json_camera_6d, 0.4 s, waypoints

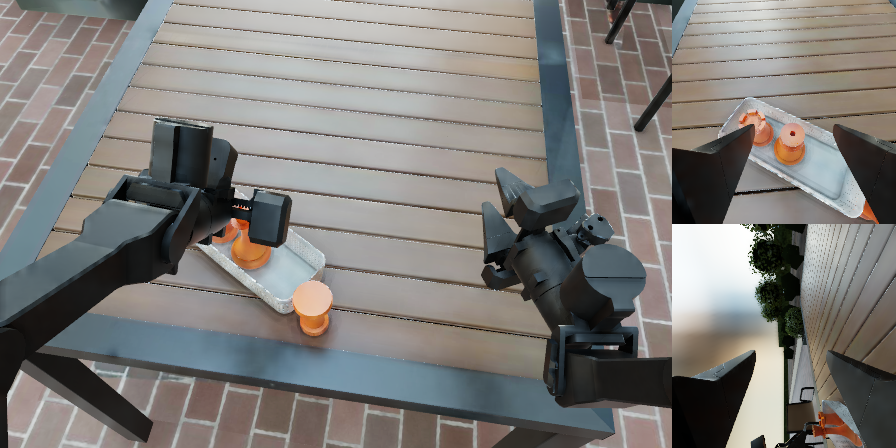R 199 -38 659, -32 -79 52, 0 55 83, 65. L -137 -32 703, 16 -18 97, 97 20 -12, 72. Camera 728, 0 -55 -83
{"right": {"position": [0.199, -0.038, 0.659], "rotation": [0.948, -0.266, 0.177, 0.000, 0.553, 0.833], "gripper": 0.065}, "left": {"position": [-0.137, -0.032, 0.703], "rotation": [0.169, -0.963, -0.210, 0.973, 0.197, -0.122], "gripper": 0.072}}

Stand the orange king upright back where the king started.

{"right": {"position": [0.199, -0.038, 0.658], "rotation": [0.948, -0.266, 0.177, 0.000, 0.553, 0.833], "gripper": 0.065}, "left": {"position": [-0.134, -0.022, 0.744], "rotation": [0.168, -0.963, -0.213, 0.973, 0.197, -0.122], "gripper": 0.052}}
